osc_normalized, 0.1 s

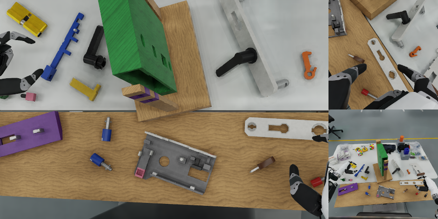R 313 -249 155, 42 47 -78, 87 -46 19, 51, tips -2 100 205, -4 171 213, -13 120 143, -34 125 144, -52 130 146. L 438 268 138, 38 -68 -63, 93 29 24, 50, tips 10 99 207, 12 170 214, 20 119 144, 41 125 145, 59 131 146. Camera 317 -162 859, 6 22 -97, 12 -97 -21

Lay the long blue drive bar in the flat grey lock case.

[-0.029, 0.085, -0.054, 0.004, 0.060, 0.048, 0.22, 0.000, 0.000, 0.000, 0.000, 0.000, 0.000, 0.000, 0.000, 0.000, 0.000, 0.000, 0.000, 0.000, 0.000, 0.000, 0.000, 0.015, -0.020, 0.065, 0.018, -0.048, 0.24, 0.000, 0.000, 0.000, 0.000, 0.000, 0.000, 0.000, 0.000, 0.000, 0.000, 0.000, 0.000, 0.000, 0.000, 0.000]
